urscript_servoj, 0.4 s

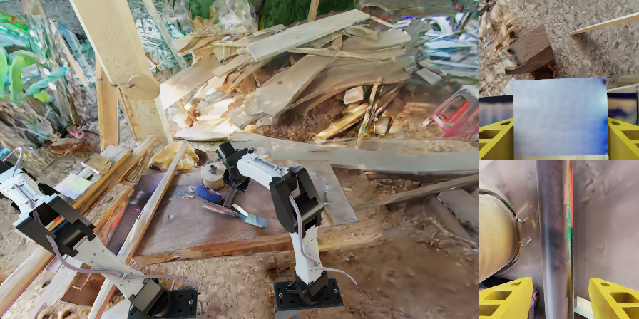R joints 30 115 89 -48 7 56, 393 -22 68, 29 3 -96, -43 -89 -16, 41. L joints 53 133 126 -57 -4 -8, 323 682 118, 20 38 -90, 89 -46 0, 56. Camera -117 -11 826, 65 -4 -76, -7 -100 -1
servoj([0.5248, 2.0129, 1.5473, -0.8345, 0.1209, 0.9758]) # right
rq_move(143) # right
servoj([0.9268, 2.3300, 2.1983, -0.9970, -0.0646, -0.1468]) # left
rq_move(102) # left

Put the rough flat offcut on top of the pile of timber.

servoj([0.5322, 2.0769, 1.5047, -0.7576, 0.1135, 0.9570]) # right
rq_move(144) # right
servoj([0.9248, 2.3264, 2.1761, -0.9803, -0.0709, -0.1460]) # left
rq_move(62) # left
